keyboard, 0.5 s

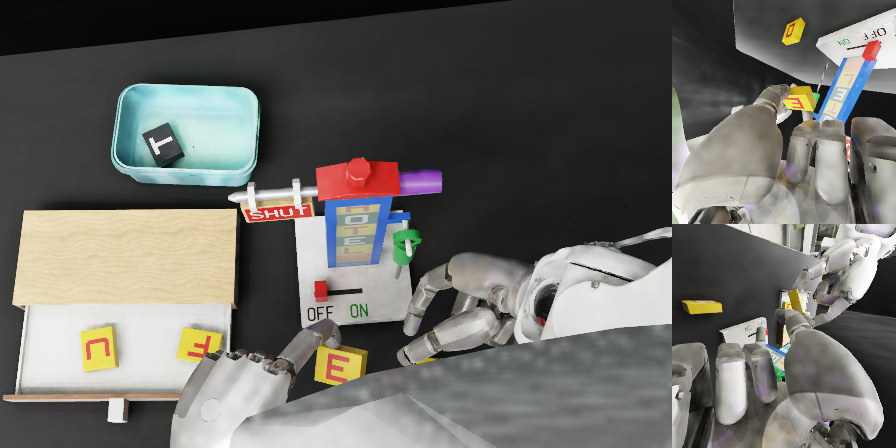R 73 728 116, -60 67 -43, -23 -66 -71, 30, tips -46 -77 197, -44 -115 198, -24 -79 96, -4 -83 91, 16 -88 80. L -3 721 89, 67 64 37, -18 -34 92, 35, tips -45 73 197, -46 118 198, -25 76 99, -5 79 94, 14 82 84. Camera 871, 0 95 31, 100 0 0

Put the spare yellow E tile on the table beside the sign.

R> a22 r32 w1 k17 e12 l1 z3 L> x6
